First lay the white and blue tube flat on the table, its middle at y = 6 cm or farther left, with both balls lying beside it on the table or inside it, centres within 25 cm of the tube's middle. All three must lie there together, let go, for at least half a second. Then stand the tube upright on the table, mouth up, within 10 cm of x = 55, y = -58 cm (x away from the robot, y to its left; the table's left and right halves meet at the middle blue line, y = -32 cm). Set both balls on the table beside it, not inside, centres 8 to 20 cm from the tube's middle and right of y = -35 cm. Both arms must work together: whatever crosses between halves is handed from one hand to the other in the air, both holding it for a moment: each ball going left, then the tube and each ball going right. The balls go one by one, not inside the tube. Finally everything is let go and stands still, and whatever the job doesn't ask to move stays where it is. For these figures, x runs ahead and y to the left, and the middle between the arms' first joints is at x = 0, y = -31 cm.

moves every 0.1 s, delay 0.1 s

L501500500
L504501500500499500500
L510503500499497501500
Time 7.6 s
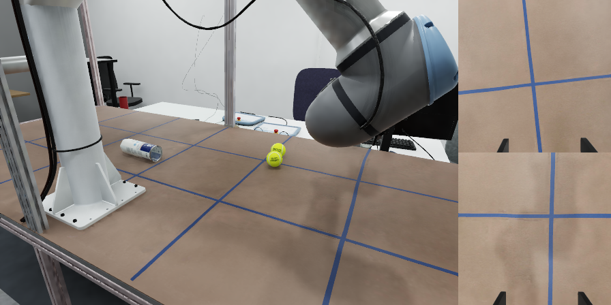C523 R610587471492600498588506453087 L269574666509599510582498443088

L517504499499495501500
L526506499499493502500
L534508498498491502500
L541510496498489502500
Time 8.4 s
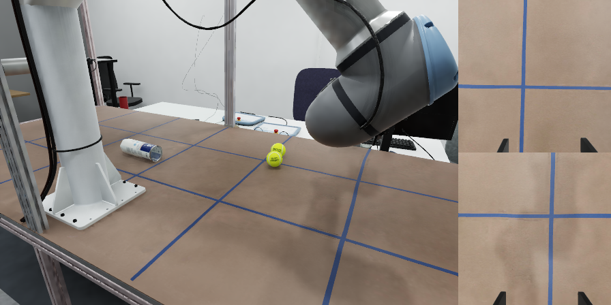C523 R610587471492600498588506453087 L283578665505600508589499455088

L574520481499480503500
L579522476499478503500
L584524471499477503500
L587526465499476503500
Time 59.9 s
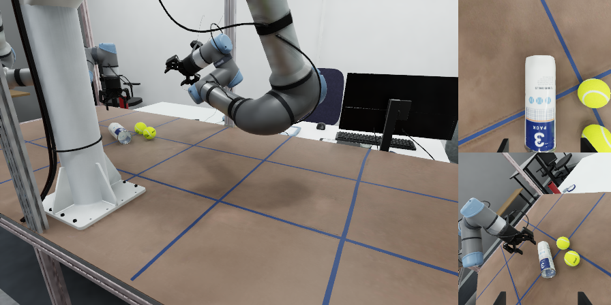C523 R435544565429549550568565534087 L352592608500600500581500559087

R500490467498524487500
R508489461498523485500
R516488456498522484500
R522488455498519484500
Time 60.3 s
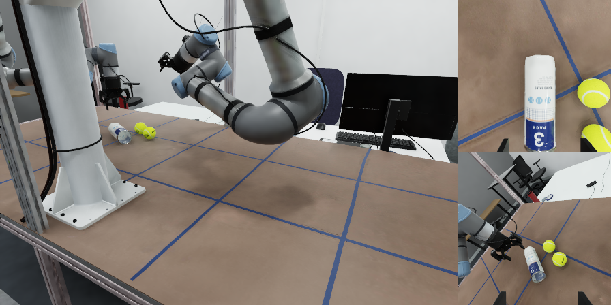C523 R434541559445556562579558518087 L352592608500600500581500559087

R523489459498515486500
R520491467499511489500
R514494478499507492500
R508496487500504495500
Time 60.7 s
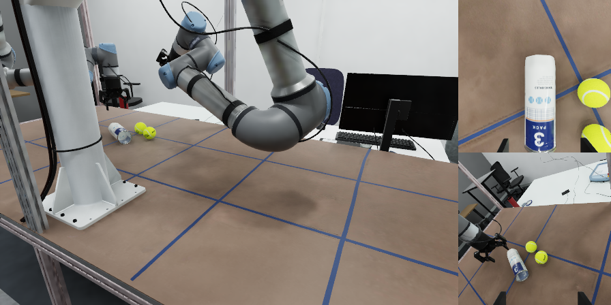C523 R439539549461563567587548505087 L352592608500600500581500559087

R504498493500502497500
R501499496
R500500498
hold
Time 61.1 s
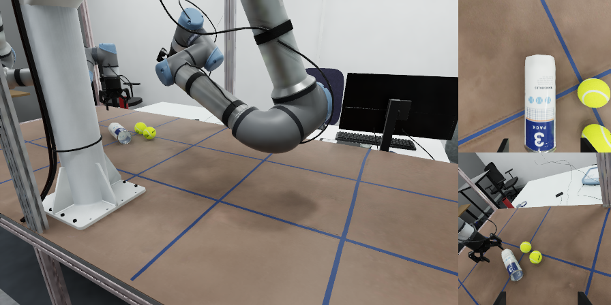C523 R440538547465564568589546503087 L352592608500600500581500559087

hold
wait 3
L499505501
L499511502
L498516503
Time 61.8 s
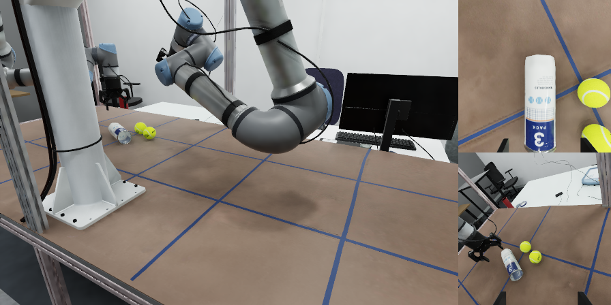C523 R440538546465564568589545503087 L352592608500600500581500559087

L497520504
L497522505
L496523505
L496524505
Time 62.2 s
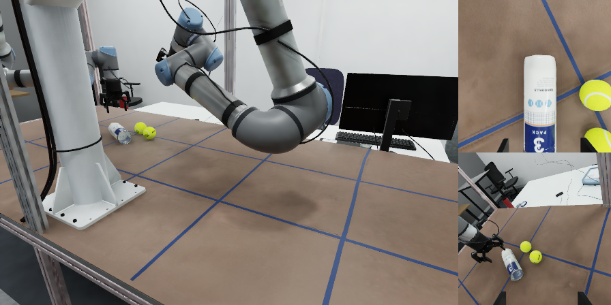C523 R440538546465564568589545503087 L351597609500600500581500559087

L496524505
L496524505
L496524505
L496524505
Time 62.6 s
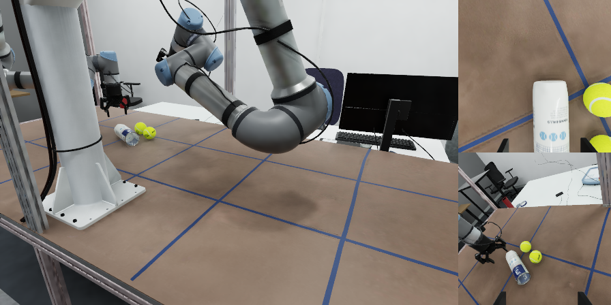C523 R440538546465564568589545503087 L351602610500600500581500559087

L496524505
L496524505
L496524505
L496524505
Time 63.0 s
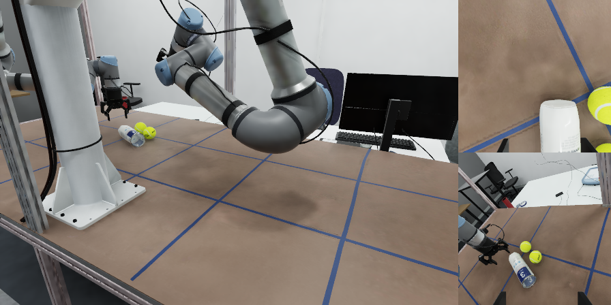C523 R440538546465564568589545503087 L350608611500600500581500559087

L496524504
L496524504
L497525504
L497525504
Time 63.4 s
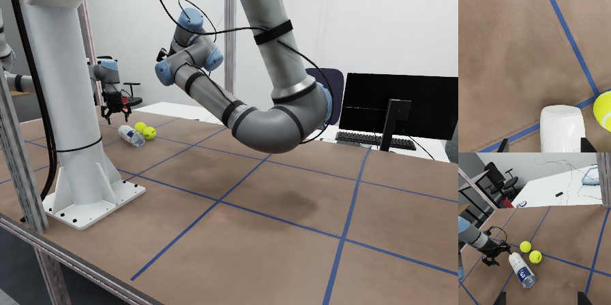C523 R440538546465564568589545503087 L349613612500600500581500559087

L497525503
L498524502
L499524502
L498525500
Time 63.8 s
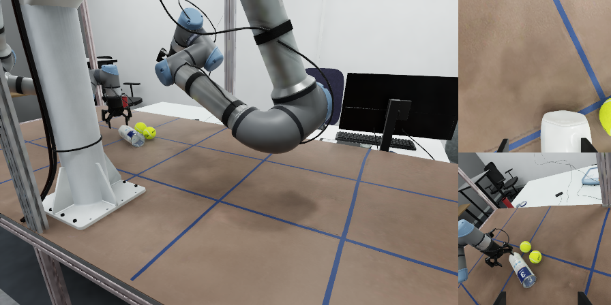C523 R440538546465564568589545503087 L349618614501600501581499558088

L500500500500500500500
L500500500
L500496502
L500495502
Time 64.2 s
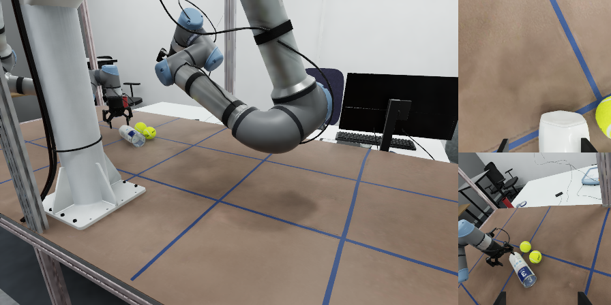C523 R440538546465564568589545503087 L350618614501600501581498558088

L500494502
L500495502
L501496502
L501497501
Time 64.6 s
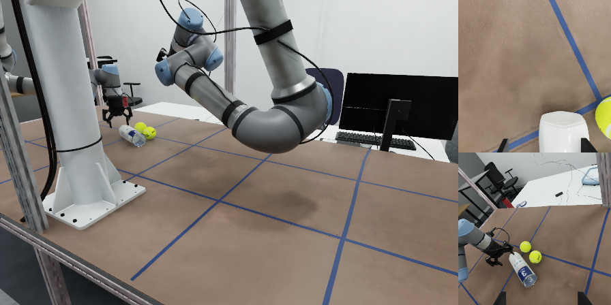C523 R440538546465564568589545503087 L350618614501600501581499558088

L501498501
hold
hold
hold
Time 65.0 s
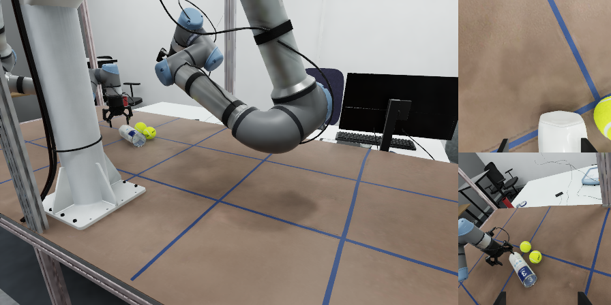C523 R440538546465564568589545503087 L350617614501600501581499558088

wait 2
L500496500
L500491500
L504481497500499500500
L509473495
L514476493500498500500
L517481491
